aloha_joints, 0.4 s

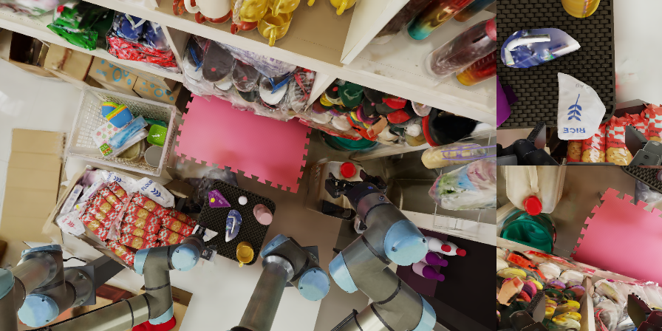R joints 44 -126 111 -96 -71 -41, 378 -544 412, 48 -1 -88, 1 100 -1, 88. L joints 3 -71 111 -131 -90 -147, 166 -56 43, 0 0 -100, -88 48 0, 87. Camera 372 -231 1202, 6 -4 -100, -8 -100 4
[0.058, -1.232, 1.933, -2.281, -1.564, -2.569, 0.99, 0.769, -2.206, 1.932, -1.680, -1.233, -0.719, 1.00]

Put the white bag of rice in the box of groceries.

[0.058, -1.175, 1.955, -2.359, -1.564, -2.570, 0.99, 0.769, -2.206, 1.932, -1.680, -1.233, -0.719, 1.00]
